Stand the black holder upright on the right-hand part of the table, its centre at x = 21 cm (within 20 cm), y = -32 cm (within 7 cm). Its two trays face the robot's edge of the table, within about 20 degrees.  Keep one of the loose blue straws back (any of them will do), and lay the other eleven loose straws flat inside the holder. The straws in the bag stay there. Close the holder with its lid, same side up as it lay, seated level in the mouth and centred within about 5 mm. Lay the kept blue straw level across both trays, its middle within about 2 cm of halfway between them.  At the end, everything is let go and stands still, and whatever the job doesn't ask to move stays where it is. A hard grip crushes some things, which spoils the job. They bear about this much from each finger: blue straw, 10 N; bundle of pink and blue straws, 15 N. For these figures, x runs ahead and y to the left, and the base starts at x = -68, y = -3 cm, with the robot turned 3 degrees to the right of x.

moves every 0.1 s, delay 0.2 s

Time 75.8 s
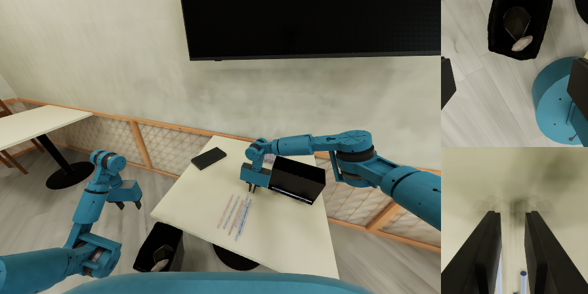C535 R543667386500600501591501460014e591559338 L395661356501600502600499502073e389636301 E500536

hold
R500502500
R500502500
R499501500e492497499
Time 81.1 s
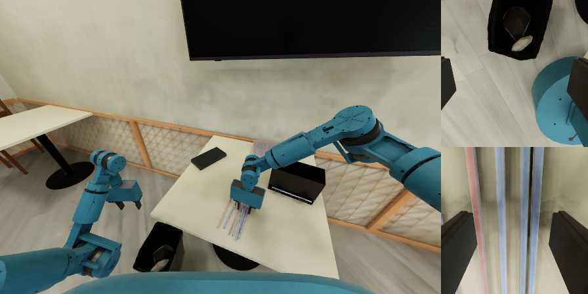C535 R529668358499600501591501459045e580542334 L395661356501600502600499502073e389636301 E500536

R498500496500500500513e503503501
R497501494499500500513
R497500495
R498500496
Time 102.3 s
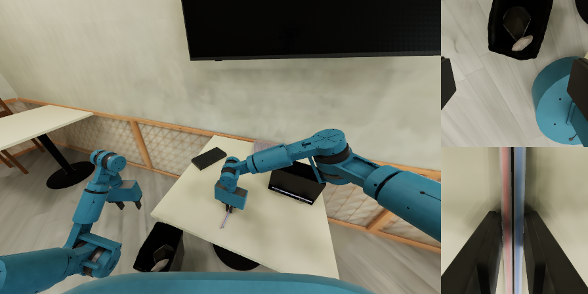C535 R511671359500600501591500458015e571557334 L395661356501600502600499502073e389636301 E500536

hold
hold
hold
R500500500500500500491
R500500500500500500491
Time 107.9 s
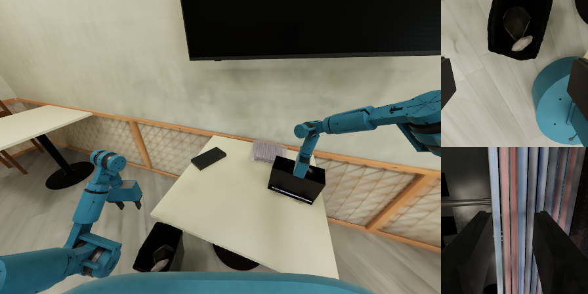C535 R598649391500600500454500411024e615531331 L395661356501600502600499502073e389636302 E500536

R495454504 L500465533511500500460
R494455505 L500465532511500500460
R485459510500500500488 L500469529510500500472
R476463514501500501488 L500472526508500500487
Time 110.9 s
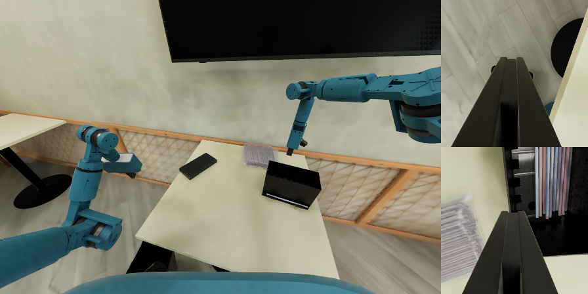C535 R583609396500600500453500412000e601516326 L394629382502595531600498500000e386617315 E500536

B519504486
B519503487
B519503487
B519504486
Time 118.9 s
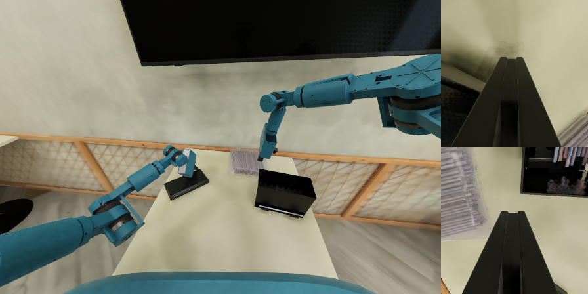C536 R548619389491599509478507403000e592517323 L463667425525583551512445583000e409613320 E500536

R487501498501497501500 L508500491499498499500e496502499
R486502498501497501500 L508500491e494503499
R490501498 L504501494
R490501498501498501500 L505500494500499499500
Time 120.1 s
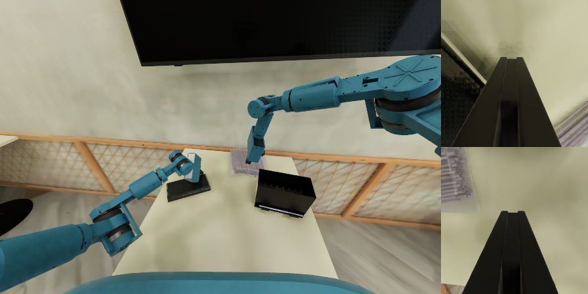C536 R533620387487598513489511401000e586518322 L472667415525583551505447584000e409619317 E500536

R490501498 L505501493
R490501498500498500500 L505501493
R487501498501497501500 L506500490499499499500
R486501498501497501500 L506500490
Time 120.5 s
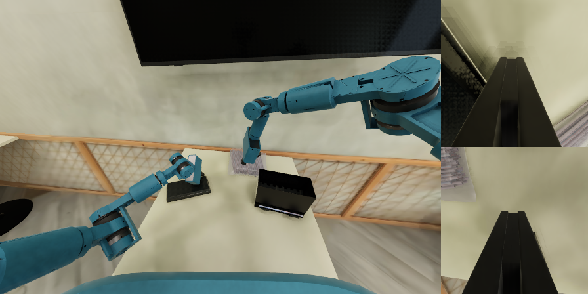C536 R528621386485598513492512401000e584518322 L474667411525582551503447585000e409621316 E500536

R487502497501497501500 L506500490500498499500e497502499
R490502498 L505500493e496500500
R491501498501498500500 L504500493
R487501497501497500500 L506500491499499500500
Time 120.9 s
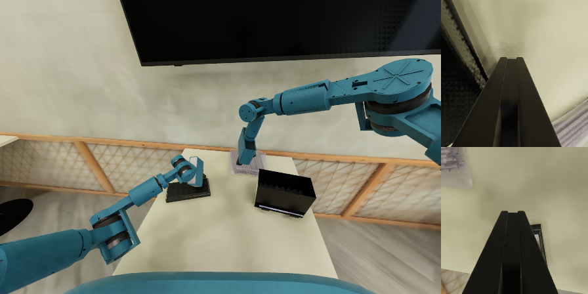C536 R523621385483598514495514401000e581519322 L477667407525582551500447585000e409622314 E500536

R486501497501497501500 L507500490
R486502498e498505502 L508499490500499499500
R491501498501498500500e500505503 L505500493
R490501497501497501500 L505501493500499499500
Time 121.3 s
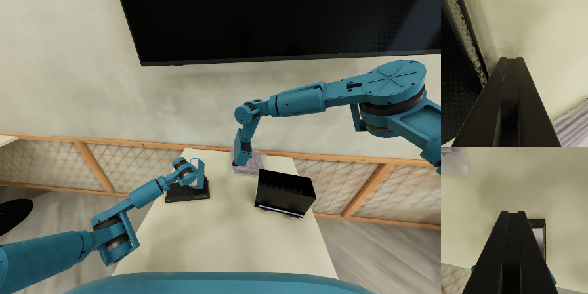C536 R518622384482597515499515401000e579519322 L478667404524583550500448585000e409623314 E500536

R487501498 L507500492
R486502498501498501500 L507500490499499499500
R486502497501497501500 L507500490
R491501498 L506500493
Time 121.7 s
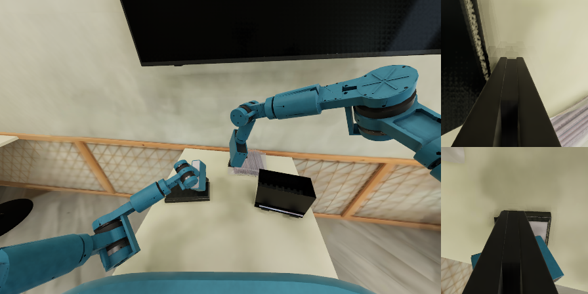C536 R512622383480597516502517401000e577521322 L481667400525582551497448585000e410626312 E500536

R496479499 L498479503e505494504
R499457500 L491457510e502483514
R499454501 L481453502
R499458501 L469457492
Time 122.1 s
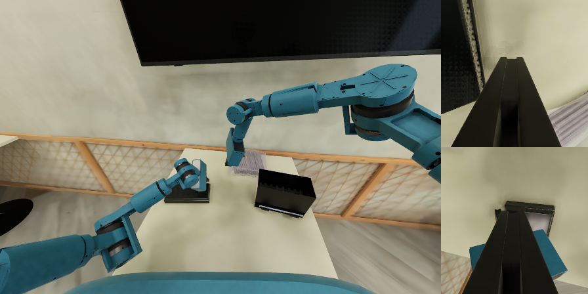C536 R509617382480597515504516401000e576520321 L482661398525583550497449586000e411625312 E500536

R500459501 L466459489
R499459501 L466459489
R499477500 L481477494
R498495500 L496495500
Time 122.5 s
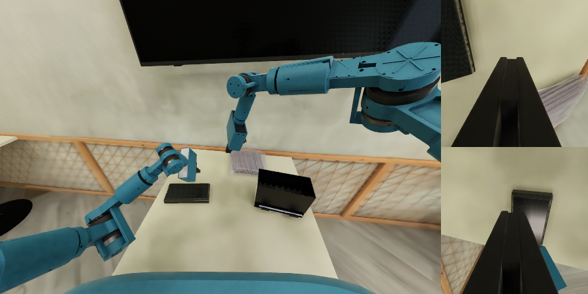C536 R509599382480597515504517401000e576513318 L469642395525583550497449586000e404621316 E500536

hold
hold
hold
hold
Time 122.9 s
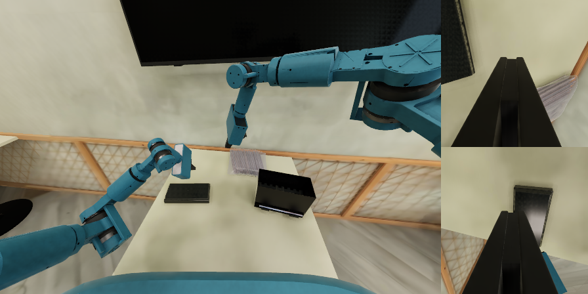C536 R509594382479596516504517402000e575511316 L466638394525583551496449586000e399620316 E500536

L488509497498500500500e492505496
L456528489494500499500e469517484
L424545479491501499500e445526469
L409548471491502500500e435526460
L417537470494502501500e441519460
L445521479496501501500e461510472
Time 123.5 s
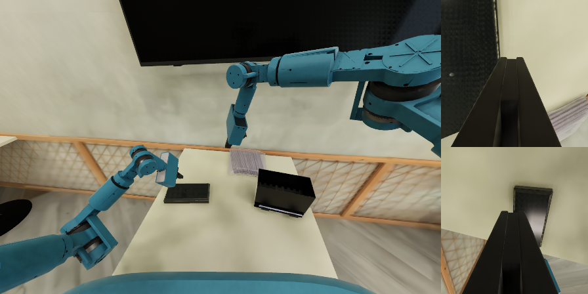C536 R509594382479596516504517402000e575511316 L444652388527587542498457590000e386627308 E500536

L478508492e485503489
L496501499
hold
hold
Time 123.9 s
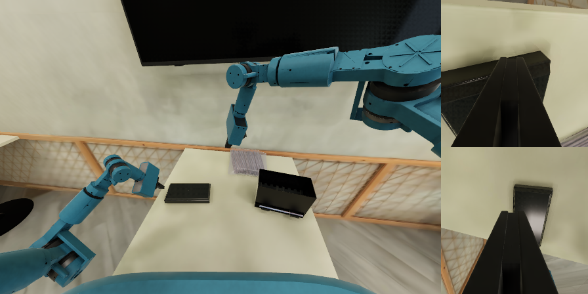C536 R509594382479597516504517402000e575511316 L424660381527589537500462593000e371631298 E500536

hold
R500509502e500505503
R499534508501501499500e498521512
R496564512501503497500e494541521
R491587508500503497500e491558525
R483599500e490567523
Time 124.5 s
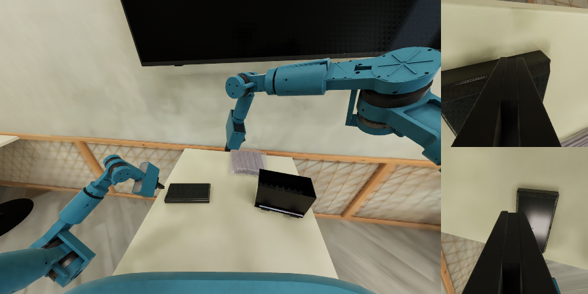C536 R509605386481596518502519402000e575518320 L424660381527589537500462593000e371631298 E500536

R478598490499500501500e489570518
R475589482498500502500e491565512
R478569479498499502500e492553506
R484542484499499502500e496532502
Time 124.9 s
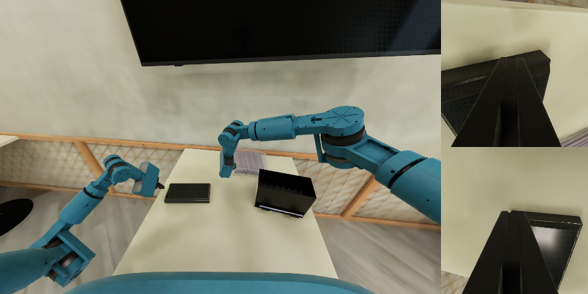C536 R501645385482597519500519402000e571544328 L424660381527589537500462593000e371631298 E500536

R494516493e499511501
R499503498
hold
hold
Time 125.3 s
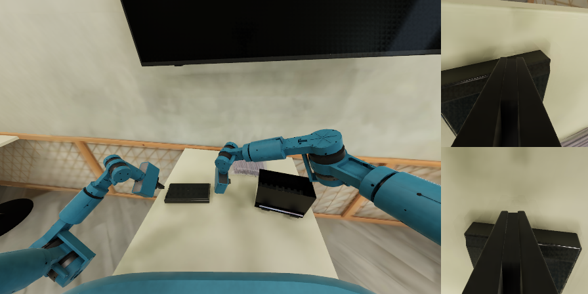C536 R496660380480596517501518402000e569557330 L424660381527589537500462593000e371631298 E500536

hold
R497504500 L500506499
R494510500 L499511499
R493512499 L498513499
R493512499 L499513499
R495508500 L499509499
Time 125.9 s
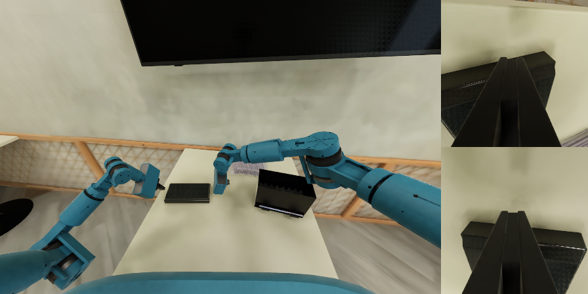C536 R494662380480596517500518402000e567559329 L425662380527589537500462592000e371632297 E500536

R496509499 L501509499
R496512499e491505496 L503512500
R497512499e491505496 L503512499
R494506500 L506506499
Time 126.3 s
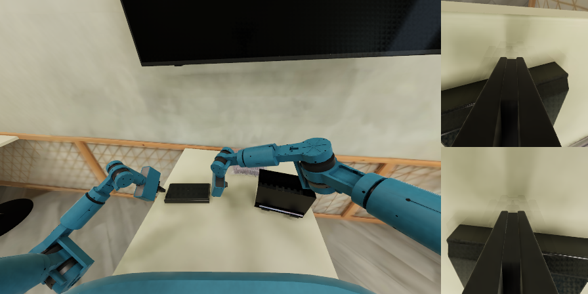C536 R492667380480596517500518402000e564563328 L424667380527589537500462592000e372634295 E500536

R490502500 L510502500
R493496499 L507496500
R498492500 L503492499
R510478502 L514477501
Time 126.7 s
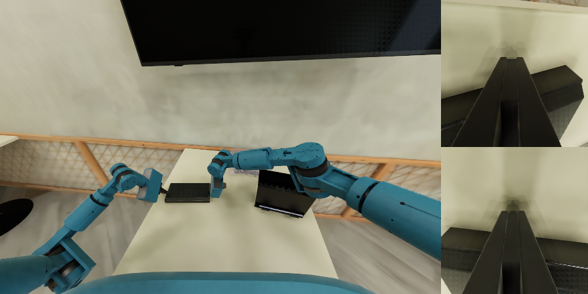C536 R491669381481597518501518402000e561564327 L426669380526589537499462592000e374635295 E500536

R522464504500499501500 L525464502501499499500
R526459507500498501500 L529460503
R526459507 L530460502500499500500
R526460507500498500500e524462501 L530459502
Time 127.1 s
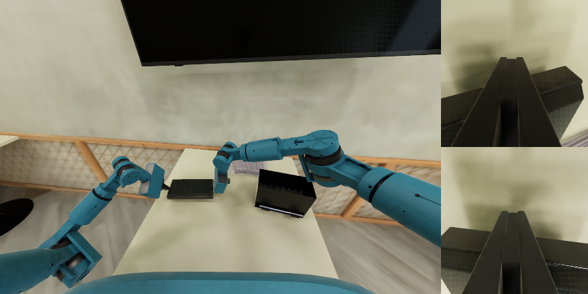C536 R497659381481597517502518402000e568555329 L432659380525589537498462593000e378632300 E500536

R526460507e523462499 L530459502501499499500
R526459507501499501500 L530459502
R526459506501498501500 L530459502501499499500
R526459506 L530459503
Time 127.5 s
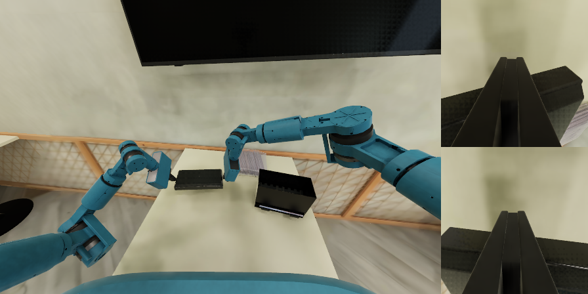C536 R508642384480597516505517402000e579540330 L444642381524590537495462593000e389624311 E500536

R525460506500499501500e518469492 L530460502501499500500
R513477504e507480494 L517476501
R502493503 L506493501e510498501
L502499500e507502499
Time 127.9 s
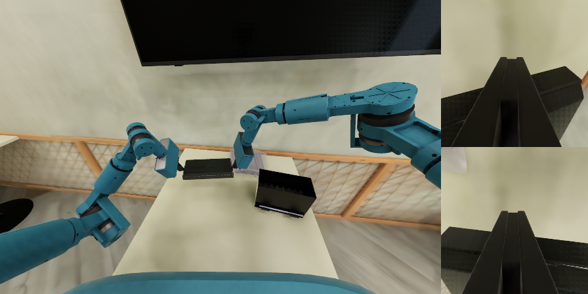C536 R519626386479597516507517402000e589529328 L455626382523589539493462592000e399615319 E500536

L503500499
R498500499
R498500499
R498499500
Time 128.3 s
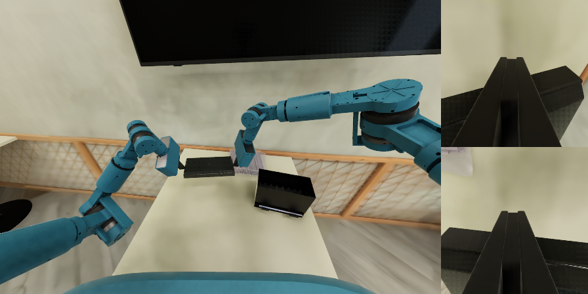C536 R520625386479597516507518402000e589527327 L455625382523589539493461592000e402614320 E500536

R498499499
R498500499
R498499500 B499496495
R498499500 B499492489
R498499499 B498487484
R497499499 B497484482
R497500499 B496482480
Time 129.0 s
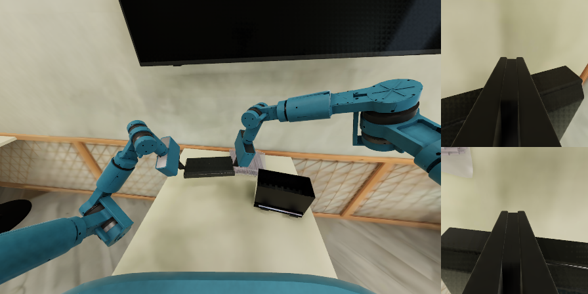C536 R521625386479597516507518402000e590528327 L456625382523589539493461592000e403614320 E500536

R498500499 B496482480
R498499500 B496482480
R498499500 B496482480
R498500499 B495482480
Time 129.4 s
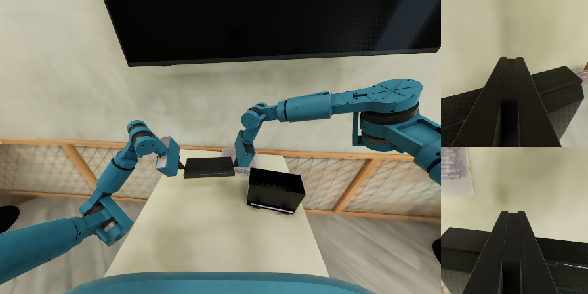C536 R517629383480597516506518402000e585531324 L452629379523589539494461592000e398618318 E500536

R498500499 B495482479
R498499500 B495482479
R498499500 B496482479
R498500499 B496482480
